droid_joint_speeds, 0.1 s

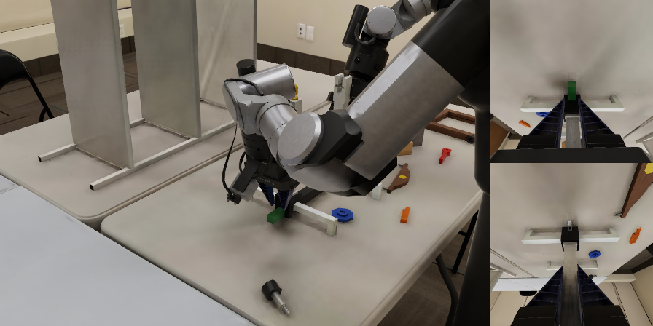R joints -77 -62 90 -90 -117 40 27, 383 -106 111, 1 45 -89, -100 0 -1, 24. L joints -36 30 -24 -87 50 90 -34, 380 128 48, 1 -21 -98, 100 1 0, 29. Camera -206 912 640, 58 -68 -45, -76 -65 0

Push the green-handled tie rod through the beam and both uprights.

[0.00, 0.00, 0.00, 0.00, 0.00, 0.00, 0.00, 1.00, 0.00, 0.03, 0.03, -0.06, 0.01, 0.03, -0.01, 0.71]
